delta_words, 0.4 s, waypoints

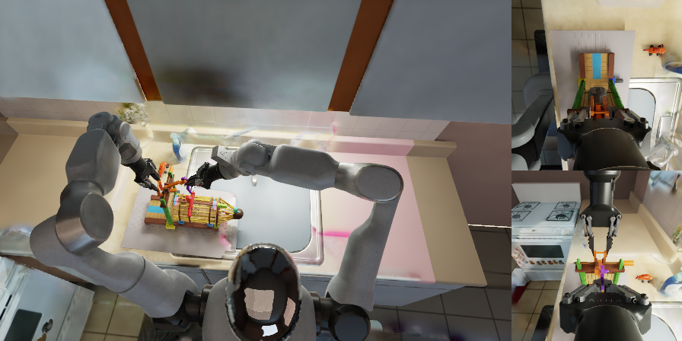R -233 906 502, -79 61 6, 7 0 100, 6. L -342 937 508, 19 98 -2, 8 1 100, 34. Camera 1228, 1 85 52, 100 -1 0

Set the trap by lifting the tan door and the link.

R right 10 down 21 near 1 tipaway 1 tipleft 4 close 6 L up 4 close 34
